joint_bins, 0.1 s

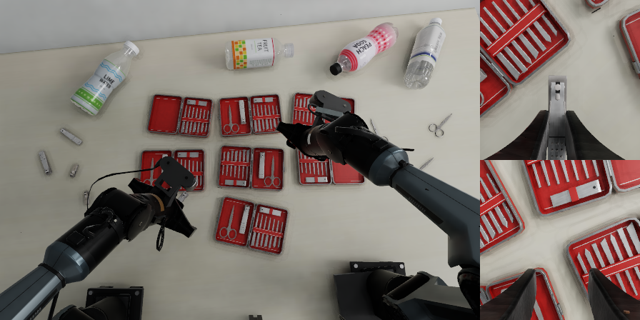R joints 24 102 -59 -6 37 59, 338 -167 79, 26 3 -96, -48 -86 -16, 42. L joints -29 88 -42 -3 40 11, 220 142 83, 12 -13 -98, -70 -72 1, 12. Camera 156 -4 702, 24 -1 -97, -9 -100 -1

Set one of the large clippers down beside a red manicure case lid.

120 127 130 129 129 122 110 119 132 123 130 129 117 0
